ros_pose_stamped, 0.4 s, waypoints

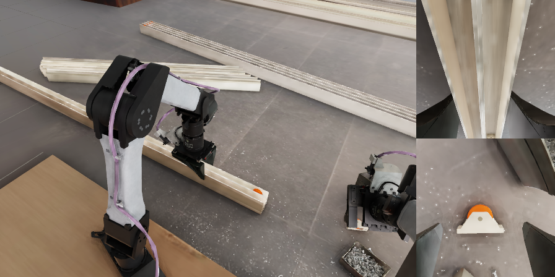R 503 -72 43, 49 43 -76, 67 -74 2, 79. L 296 318 43, -1 -1 -100, 96 29 -1, 41. Camera -39 -89 662, 48 56 -68, 76 -65 0
right_pose: {position: {x: 0.5033, y: -0.0721, z: 0.0428}, orientation: {x: -0.873, y: -0.341, z: -0.328, w: 0.118}}
right_gripper: {position: 0.0787}
left_pose: {position: {x: 0.2957, y: 0.3182, z: 0.0426}, orientation: {x: -0.594, y: -0.805, z: 0.006, w: 0.001}}
left_gripper: {position: 0.0409}

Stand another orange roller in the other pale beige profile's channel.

right_pose: {position: {x: 0.4947, y: -0.0751, z: 0.0175}, orientation: {x: -0.881, y: -0.339, z: -0.307, w: 0.121}}
right_gripper: {position: 0.0798}
left_pose: {position: {x: 0.2947, y: 0.3180, z: 0.0394}, orientation: {x: -0.598, y: -0.802, z: 0.006, w: 0.003}}
left_gripper: {position: 0.0000}
